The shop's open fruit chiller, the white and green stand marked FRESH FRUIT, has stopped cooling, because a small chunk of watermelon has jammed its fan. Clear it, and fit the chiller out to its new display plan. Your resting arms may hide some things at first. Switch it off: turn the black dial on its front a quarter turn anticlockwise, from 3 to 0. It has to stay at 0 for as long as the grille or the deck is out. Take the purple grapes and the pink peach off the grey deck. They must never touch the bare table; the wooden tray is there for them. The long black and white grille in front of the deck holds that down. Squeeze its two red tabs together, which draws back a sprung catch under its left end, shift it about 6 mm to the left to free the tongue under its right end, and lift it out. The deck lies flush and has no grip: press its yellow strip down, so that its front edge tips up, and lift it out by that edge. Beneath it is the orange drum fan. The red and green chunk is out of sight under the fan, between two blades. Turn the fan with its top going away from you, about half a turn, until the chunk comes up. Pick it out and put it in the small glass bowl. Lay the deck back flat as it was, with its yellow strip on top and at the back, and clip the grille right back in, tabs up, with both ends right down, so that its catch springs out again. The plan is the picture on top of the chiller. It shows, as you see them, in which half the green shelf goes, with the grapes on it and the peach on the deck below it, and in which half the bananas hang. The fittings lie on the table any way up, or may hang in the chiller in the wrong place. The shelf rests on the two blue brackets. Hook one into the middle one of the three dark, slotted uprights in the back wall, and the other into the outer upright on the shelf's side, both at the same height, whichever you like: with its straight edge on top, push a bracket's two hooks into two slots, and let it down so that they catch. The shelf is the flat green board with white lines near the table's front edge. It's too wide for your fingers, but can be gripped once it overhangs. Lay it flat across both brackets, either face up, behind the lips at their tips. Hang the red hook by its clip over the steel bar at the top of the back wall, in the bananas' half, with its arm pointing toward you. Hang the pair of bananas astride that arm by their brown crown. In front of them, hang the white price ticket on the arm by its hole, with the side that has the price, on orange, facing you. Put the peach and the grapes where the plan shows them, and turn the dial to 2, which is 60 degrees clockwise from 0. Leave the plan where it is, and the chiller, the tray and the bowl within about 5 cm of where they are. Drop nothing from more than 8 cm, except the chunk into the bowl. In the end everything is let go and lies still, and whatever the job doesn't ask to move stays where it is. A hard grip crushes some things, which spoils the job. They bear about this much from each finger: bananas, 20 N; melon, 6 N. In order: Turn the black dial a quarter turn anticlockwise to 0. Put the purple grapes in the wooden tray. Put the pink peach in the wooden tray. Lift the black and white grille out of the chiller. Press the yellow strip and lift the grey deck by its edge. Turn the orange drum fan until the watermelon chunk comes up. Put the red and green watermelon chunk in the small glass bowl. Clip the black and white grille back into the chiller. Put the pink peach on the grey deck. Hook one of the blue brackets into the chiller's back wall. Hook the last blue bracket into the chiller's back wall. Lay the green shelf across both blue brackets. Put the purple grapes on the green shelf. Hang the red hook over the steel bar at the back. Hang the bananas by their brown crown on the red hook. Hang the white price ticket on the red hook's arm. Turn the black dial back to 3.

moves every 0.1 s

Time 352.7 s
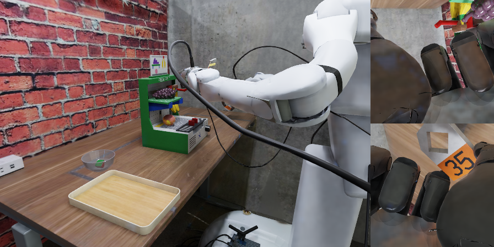C517 R576584622496593536559531426046e688530551 L515536500520569569435456562076e559521358

R482492467514485499490
R483493467513486499490
R483493467513486498490
R482492468514486499490
R482492468514486499490
